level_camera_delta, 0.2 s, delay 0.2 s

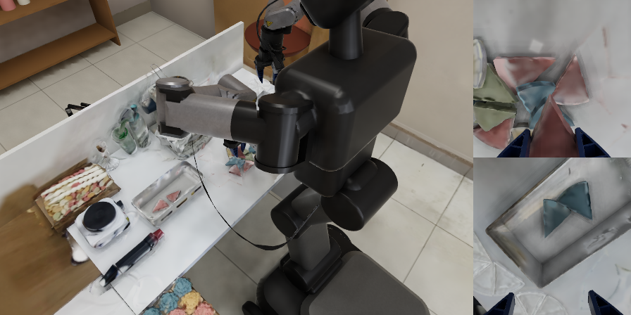R 132 847 1128, 0 100 -1, -95 0 -32, 50. L 7 904 767, 2 100 -1, -64 0 -77, 30. Camera 1011, 0 77 63, 100 0 0

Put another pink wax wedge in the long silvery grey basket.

R500500500500500500499 L348506439498438501493
